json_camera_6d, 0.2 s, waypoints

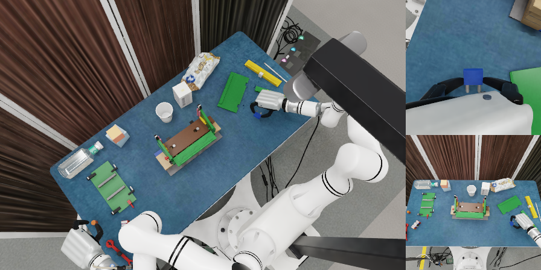R 244 -92 1230, -27 60 76, -87 -49 9, 28, tips -9 75 129, -9 126 135, -15 88 81, -33 87 76, -52 92 73. L -355 285 895, 0 -33 94, -91 -39 -14, 19, tips -7 76 136, -5 120 143, 6 89 89, 23 90 84, 42 97 82. Camera 1201, 0 -33 -94
{"right": {"position": [0.244, -0.092, 1.230], "rotation": [-0.423, 0.632, -0.650, -0.866, -0.493, 0.086], "gripper": 0.028, "thumb": [-0.009, 0.075, 0.129], "index": [-0.009, 0.126, 0.135], "middle": [-0.015, 0.088, 0.081], "ring": [-0.033, 0.087, 0.076], "little": [-0.052, 0.092, 0.073]}, "left": {"position": [-0.355, 0.285, 0.895], "rotation": [-0.411, 0.862, 0.298, -0.912, -0.388, -0.136], "gripper": 0.019, "thumb": [-0.007, 0.076, 0.136], "index": [-0.005, 0.120, 0.143], "middle": [0.006, 0.089, 0.089], "ring": [0.023, 0.090, 0.084], "little": [0.042, 0.097, 0.082]}}

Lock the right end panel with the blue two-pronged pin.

{"right": {"position": [0.236, -0.092, 1.227], "rotation": [-0.416, 0.616, -0.669, -0.864, -0.497, 0.079], "gripper": 0.000, "thumb": [-0.009, 0.075, 0.129], "index": [-0.009, 0.127, 0.135], "middle": [-0.015, 0.088, 0.081], "ring": [-0.033, 0.087, 0.076], "little": [-0.052, 0.092, 0.073]}, "left": {"position": [-0.354, 0.288, 0.892], "rotation": [-0.505, 0.825, 0.256, -0.863, -0.479, -0.158], "gripper": 0.025, "thumb": [-0.007, 0.077, 0.136], "index": [-0.005, 0.119, 0.142], "middle": [0.006, 0.089, 0.089], "ring": [0.023, 0.090, 0.084], "little": [0.042, 0.097, 0.082]}}
